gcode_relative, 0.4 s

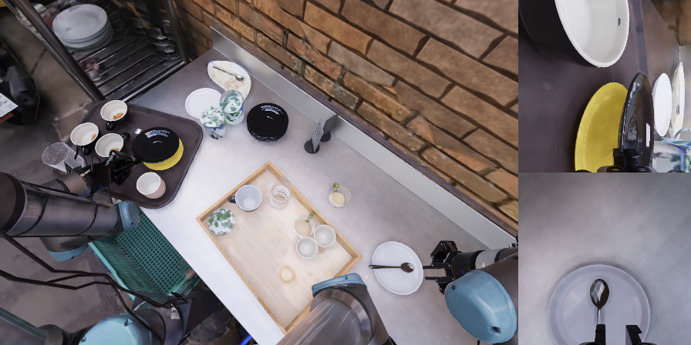R 226 -414 134, 0 0 -100, -99 -11 0, 19. L 459 433 70, 75 -40 -53, 46 -25 85, 4. Camera 165 3 766, 39 5 -92, 13 -99 0

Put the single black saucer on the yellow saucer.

T1 G91 G1 X0.0 Y0.0 Z0.0 A0.0 B0.0 C0.0 S19.7
T2 G91 G1 X-0.3 Y-1.2 Z-8.3 A0.0 B0.0 C0.0 S0.4
